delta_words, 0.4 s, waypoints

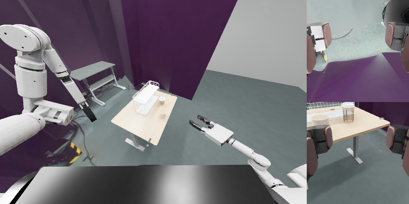R 423 708 485, -47 31 83, 87 0 49, 101. L -440 508 371, 2 100 -9, 73 -8 -68, 102. Base. Camera 872, 2 70 71, 100 -2 0

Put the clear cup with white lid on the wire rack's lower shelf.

R right 0 L right 0 tipaway 0 B512489522
